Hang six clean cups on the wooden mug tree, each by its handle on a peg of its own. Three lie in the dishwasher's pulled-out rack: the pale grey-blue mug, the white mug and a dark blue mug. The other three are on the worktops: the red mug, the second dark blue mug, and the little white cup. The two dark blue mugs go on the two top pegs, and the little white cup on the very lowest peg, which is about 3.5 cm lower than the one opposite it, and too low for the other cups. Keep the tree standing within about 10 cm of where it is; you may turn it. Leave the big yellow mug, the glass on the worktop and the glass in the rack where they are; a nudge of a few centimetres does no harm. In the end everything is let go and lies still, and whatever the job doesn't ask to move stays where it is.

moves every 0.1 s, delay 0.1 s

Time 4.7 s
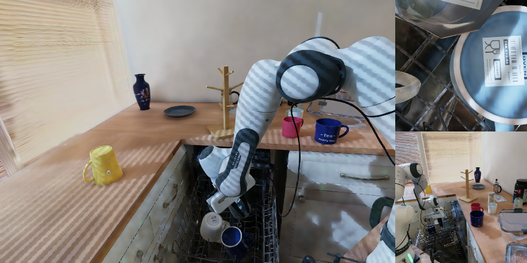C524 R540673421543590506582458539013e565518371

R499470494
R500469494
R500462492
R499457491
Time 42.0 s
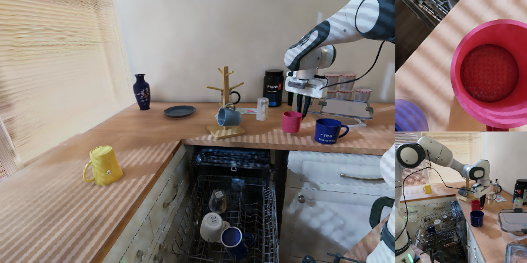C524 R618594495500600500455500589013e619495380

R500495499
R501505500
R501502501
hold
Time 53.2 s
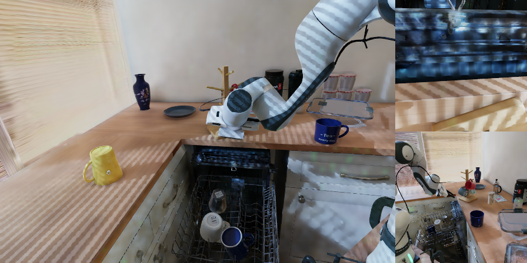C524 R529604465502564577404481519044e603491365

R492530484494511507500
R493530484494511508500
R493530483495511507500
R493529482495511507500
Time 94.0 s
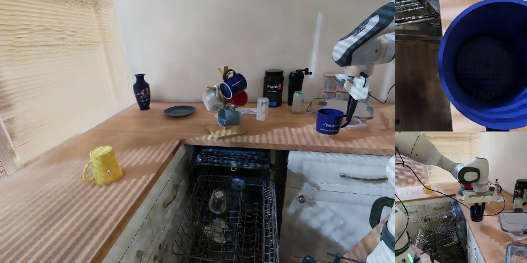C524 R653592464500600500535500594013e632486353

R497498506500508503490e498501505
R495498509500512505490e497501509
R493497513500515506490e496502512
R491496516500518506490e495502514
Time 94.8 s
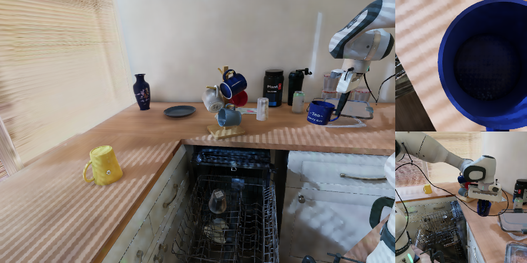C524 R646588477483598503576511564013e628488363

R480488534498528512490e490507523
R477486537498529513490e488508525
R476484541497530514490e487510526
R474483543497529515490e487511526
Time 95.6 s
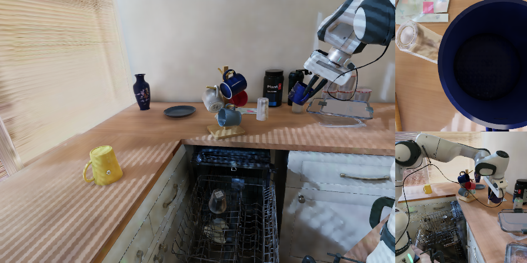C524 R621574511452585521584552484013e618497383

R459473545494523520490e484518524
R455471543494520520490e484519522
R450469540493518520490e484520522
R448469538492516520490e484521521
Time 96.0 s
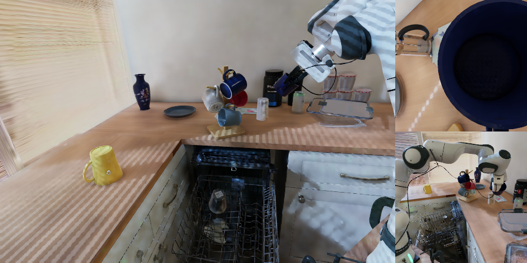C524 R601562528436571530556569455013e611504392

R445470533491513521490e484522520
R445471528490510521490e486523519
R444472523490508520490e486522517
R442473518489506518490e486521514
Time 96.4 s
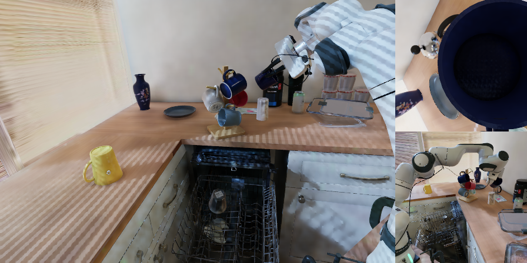C524 R576551539422554531526573437013e604513400

R442475512489504517490e486521513
R444477507489502516490e487521512
R448480503489501515490e489519510
R450482500489499514490e491519510
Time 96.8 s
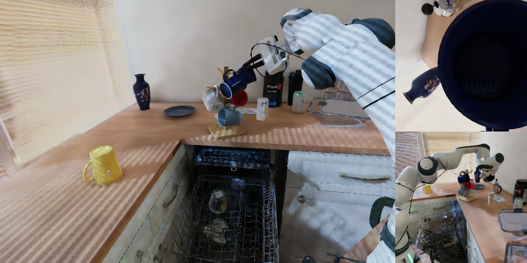C524 R550542541411540524508564424013e599521404

R454484498489499512490e492518509
R460487496490498510490e493516508
R465488494491498509490e494513505
R472489494492498508490e495511505
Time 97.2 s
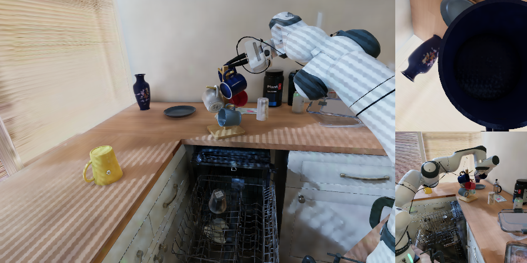C524 R529537537405528514502550414013e595528407

R479493496494498506490e497509504
R486494497496499504490e498507503
R494495500498500502490e499504502
R501496501e500501500
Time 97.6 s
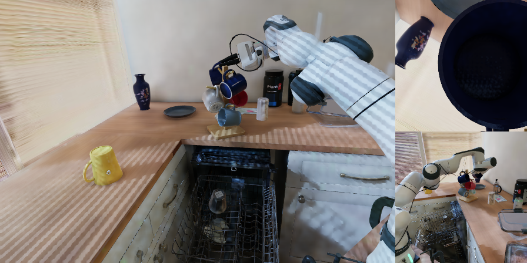C524 R523536535404525511502546411013e594530408

R503497502
R503498502
R503498502
R503497502
R503497502
R502498502
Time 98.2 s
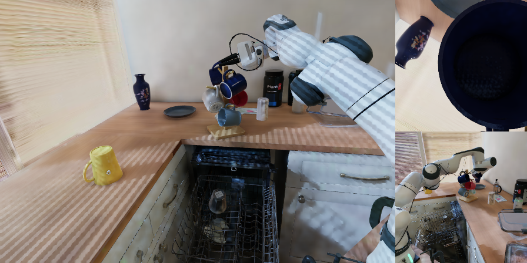C524 R523535536404524511501546411013e594531408

hold
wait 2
R499500497
R499500494
R501501489
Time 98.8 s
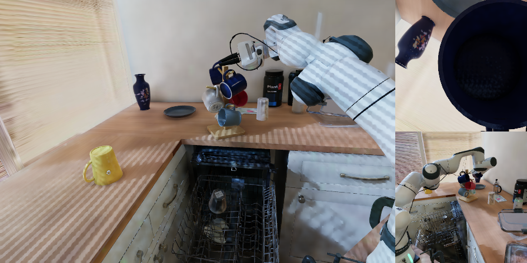C524 R523535535404524512501546411013e593529407

R504504485
R505505483
R505506483
R504505484
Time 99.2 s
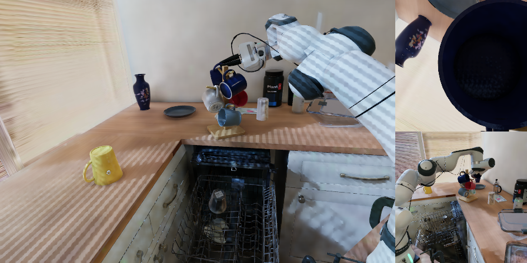C524 R525536529404524512501546411013e589523401

R505505485
R503504490
R502503491
R502503492
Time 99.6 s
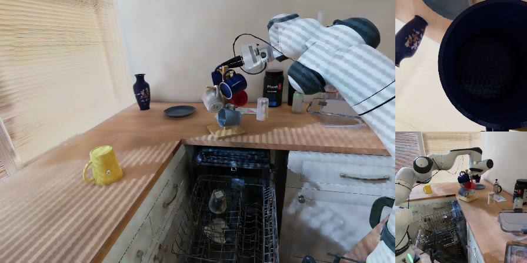C524 R526538525404524512500546411013e587519396

R503502491
R503502491
R501502494
R500504497
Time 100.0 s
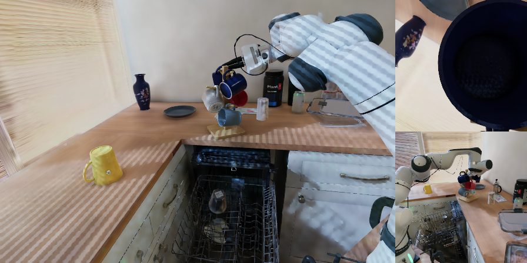C524 R527539523404524512500546411013e586517395

R500506499
R501505499
R500503499
hold
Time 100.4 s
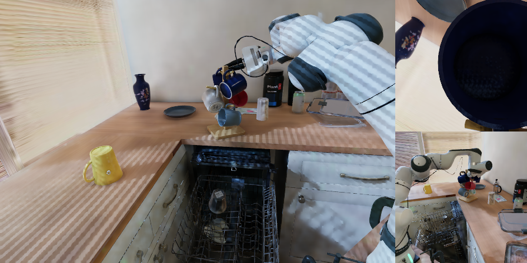C524 R527540522404524512501546411013e586517394

hold
hold
R499500499500499500520
R500500499500499500520
R500501500500499499515
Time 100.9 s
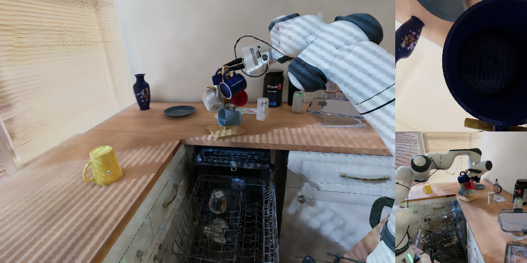C524 R527539522403524511501546411030e586517394

R501503500
R499503500
R500501500
hold
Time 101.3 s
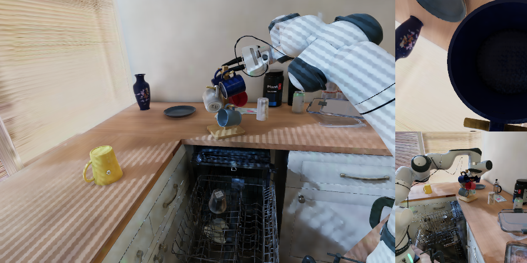C524 R527540522404524511502546411031e587517395

R512497498
R524494497
R534491495500500501540
R533491494500500501540
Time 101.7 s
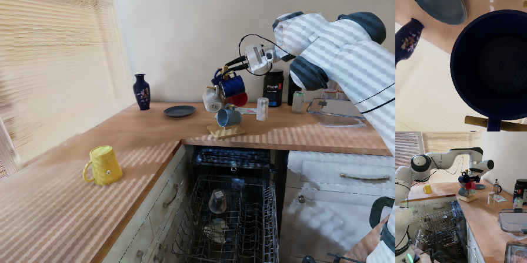C524 R537537522404524511501546411054e589515395

R528494494500500500532
R523494495500500499514
R520495496500500500505
R510497497
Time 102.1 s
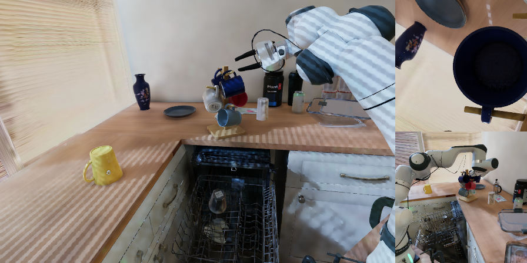C524 R546535520404524511501545411077e592513394

R508499497
R508498497
R511497497
R510497498
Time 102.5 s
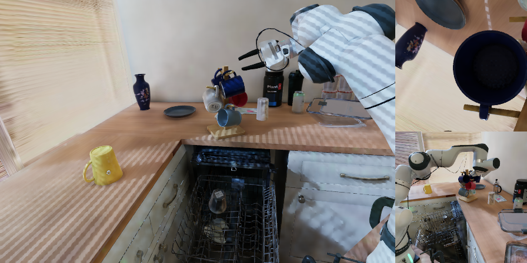C524 R550534520404524511501545411077e593512394

R507498498
R507498498
R507497498
R508498498
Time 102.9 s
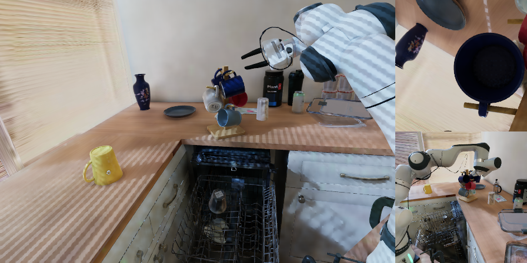C524 R552534520404524511501545411077e595512394

R504499498
R501500498
hold
hold
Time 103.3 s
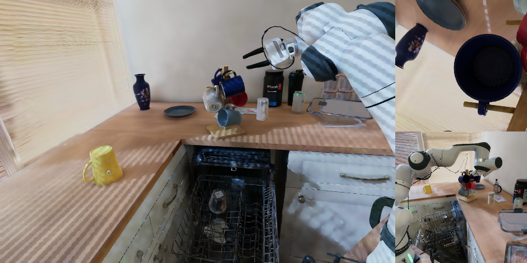C524 R553534519404524511501545411077e595511394

hold
hold
hold
hold
hold
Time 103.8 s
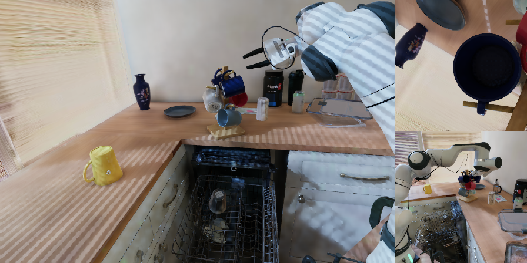C524 R553534519404524511501545411077e595511394

hold
hold
hold
hold
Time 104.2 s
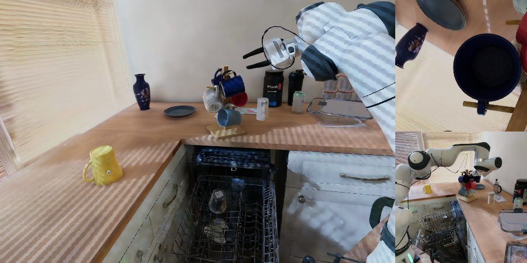C524 R553534519404524511501546411077e595511394

hold
hold
hold
hold
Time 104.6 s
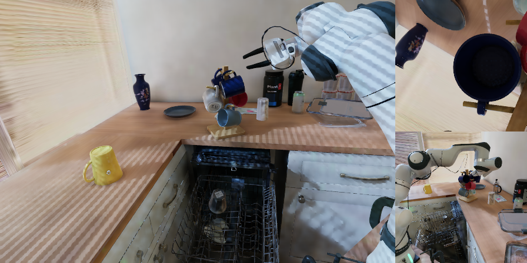C524 R553534519404524511501546411077e595511394

hold
hold
hold
hold
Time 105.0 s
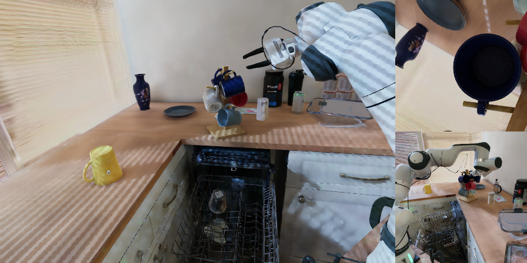C524 R553534519404524511501546411077e595511394

done
